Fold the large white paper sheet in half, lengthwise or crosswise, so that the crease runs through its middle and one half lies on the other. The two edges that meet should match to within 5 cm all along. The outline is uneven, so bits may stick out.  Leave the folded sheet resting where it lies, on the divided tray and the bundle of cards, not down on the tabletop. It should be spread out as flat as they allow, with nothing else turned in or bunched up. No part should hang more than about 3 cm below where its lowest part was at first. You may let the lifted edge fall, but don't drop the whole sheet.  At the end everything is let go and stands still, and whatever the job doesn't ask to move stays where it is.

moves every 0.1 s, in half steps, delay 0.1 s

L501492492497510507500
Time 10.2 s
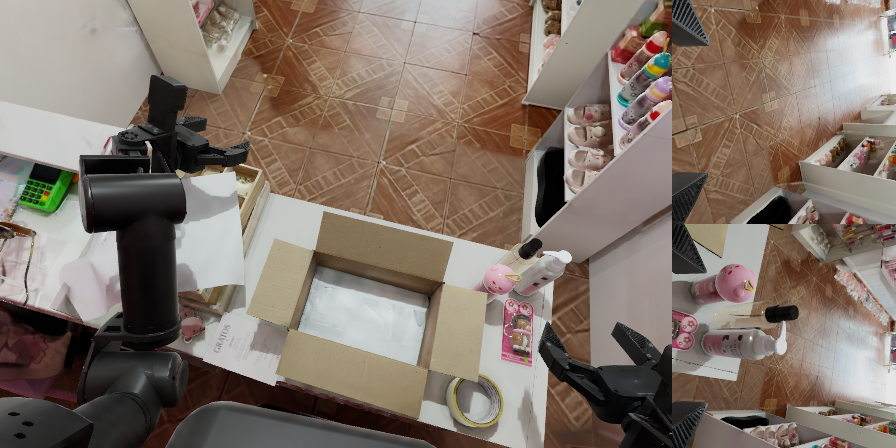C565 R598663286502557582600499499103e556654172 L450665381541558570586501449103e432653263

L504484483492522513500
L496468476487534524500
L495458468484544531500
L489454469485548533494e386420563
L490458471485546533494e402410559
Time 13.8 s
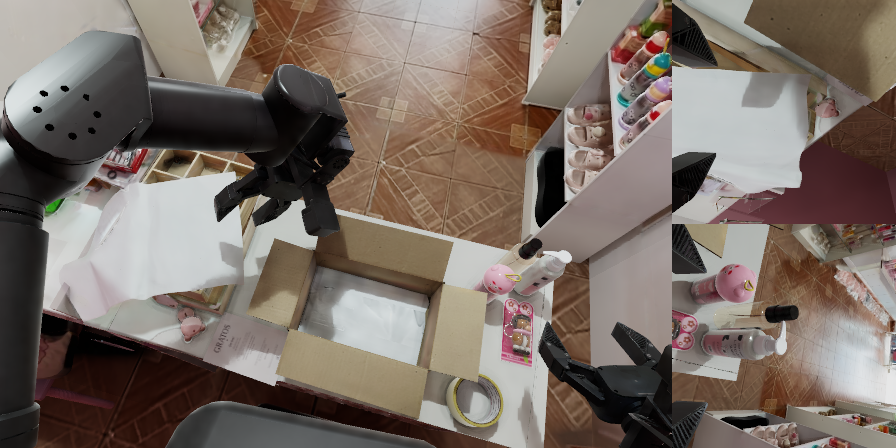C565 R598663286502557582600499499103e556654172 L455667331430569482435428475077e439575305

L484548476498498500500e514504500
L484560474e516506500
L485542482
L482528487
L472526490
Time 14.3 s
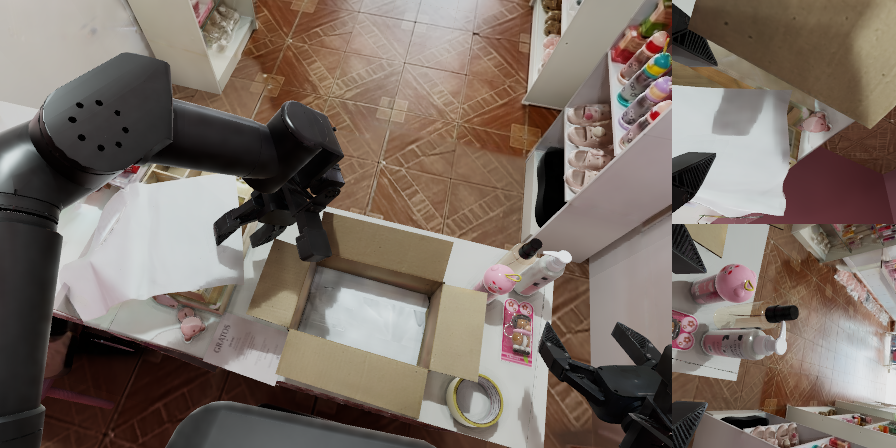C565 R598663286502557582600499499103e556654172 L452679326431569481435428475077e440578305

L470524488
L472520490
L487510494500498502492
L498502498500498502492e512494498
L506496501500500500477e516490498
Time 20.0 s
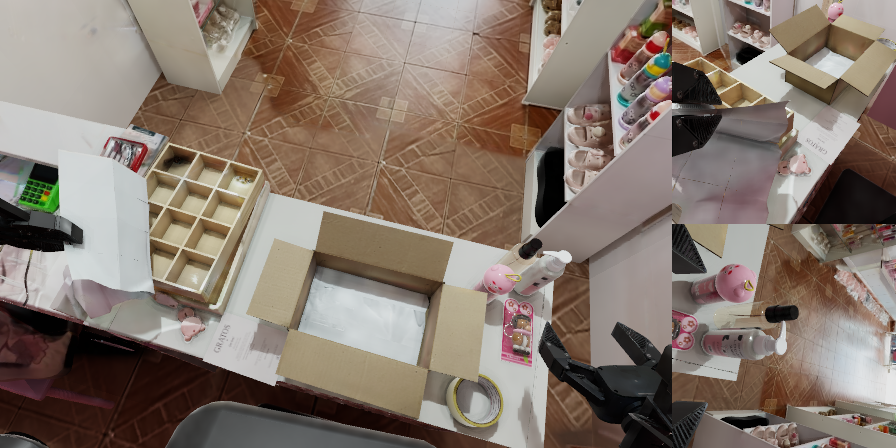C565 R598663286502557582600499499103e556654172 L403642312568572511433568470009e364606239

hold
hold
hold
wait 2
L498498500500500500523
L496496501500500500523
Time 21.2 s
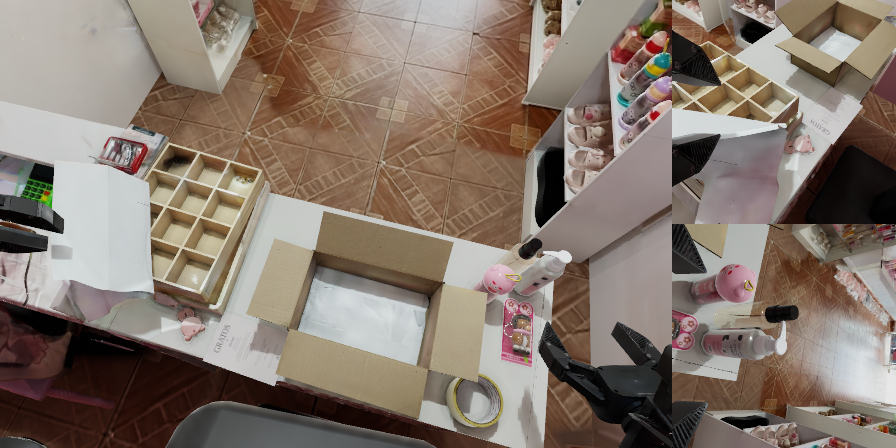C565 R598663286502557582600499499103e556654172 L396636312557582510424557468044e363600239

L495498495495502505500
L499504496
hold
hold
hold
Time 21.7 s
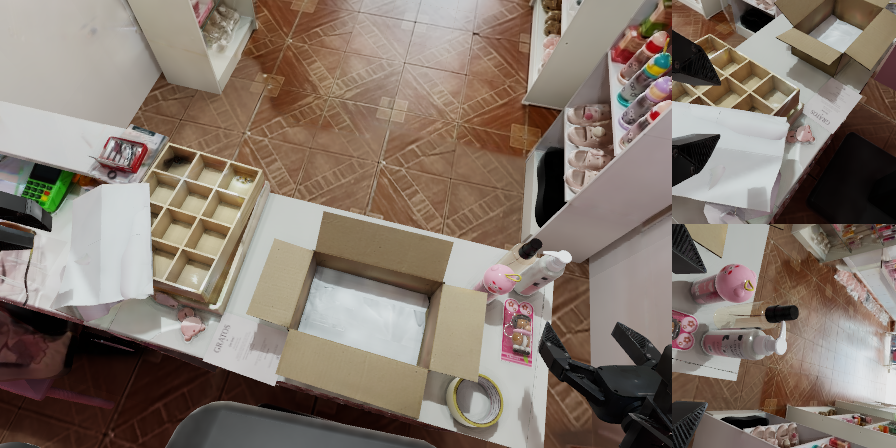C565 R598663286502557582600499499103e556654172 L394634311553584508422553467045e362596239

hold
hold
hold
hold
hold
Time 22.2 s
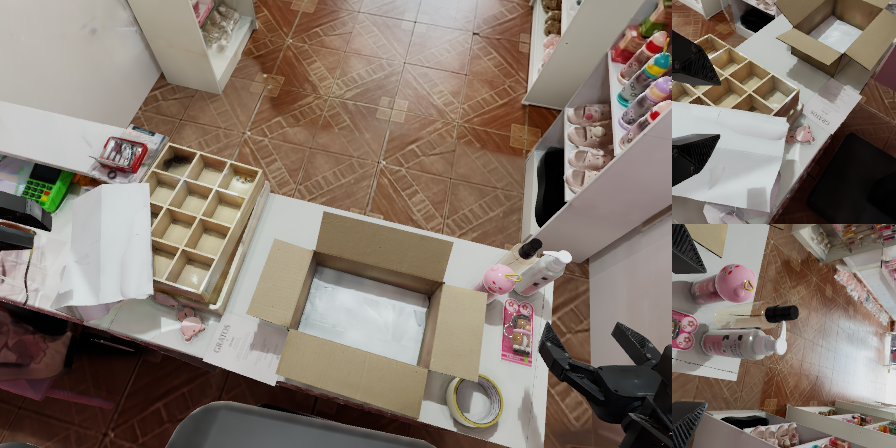C565 R598663286502557582600499499103e556654172 L394634311554584508422553467045e362596239

hold
hold
hold
hold
hold
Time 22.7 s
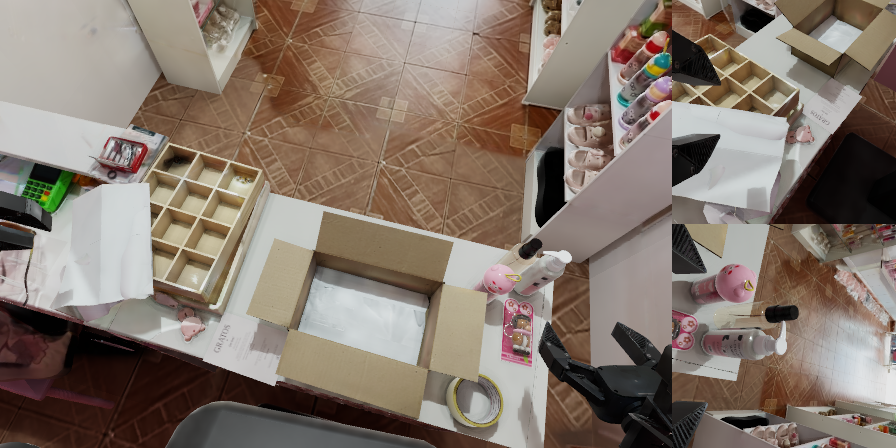C565 R598663286502557582600499499103e556654172 L394634311554584508422553467045e362596239

done
